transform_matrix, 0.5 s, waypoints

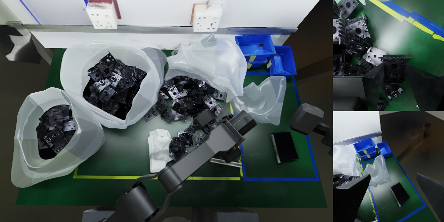R 312 -374 302, 70 -31 -64, -41 -91 -1, 86. L 339 -164 33, 34 -12 -93, -77 -60 -20, 33. Camera 153 15 761, 35 0 -94, 1 -100 0
right matrix: 0.585 -0.410 0.700 0.312 -0.269 -0.912 -0.310 -0.374 0.765 -0.007 -0.644 0.302; gripper: 0.086
left matrix: 0.534 -0.774 0.340 0.339 -0.791 -0.599 -0.123 -0.164 0.299 -0.203 -0.932 0.033; gripper: 0.033

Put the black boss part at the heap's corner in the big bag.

right matrix: 0.586 -0.411 0.698 0.312 -0.269 -0.912 -0.310 -0.374 0.764 -0.006 -0.645 0.302
left matrix: 0.610 -0.709 0.352 0.347 -0.712 -0.686 -0.147 -0.122 0.346 -0.161 -0.924 0.134; gripper: 0.025
